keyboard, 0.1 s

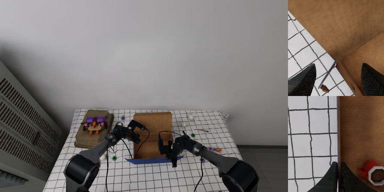R 146 849 288, -21 98 -2, -5 0 100, 3. L -69 825 417, 20 92 34, 86 0 -52, 58. Camera 936, 0 73 69, 100 0 0

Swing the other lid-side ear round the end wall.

R> x3 L> f7
